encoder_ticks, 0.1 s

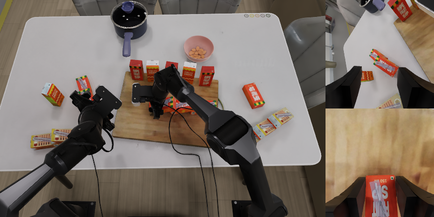R joints 37 133 -113 9 63 -57, 387 38 52, 5 23 -97, 100 0 5, 44. L joints -35 74 -48 56 45 -23, 328 216 203, 75 19 -64, -41 -62 -67, 55. Camera -9 -1 863, 43 0 -90, -1 -100 0
2466,3558,768,2156,2770,1402,44,1646,2894,1507,2682,2566,1783,55

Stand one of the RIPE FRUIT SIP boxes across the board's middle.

2467,3552,765,2156,2779,1398,32,1526,2893,1560,2746,2539,1960,54
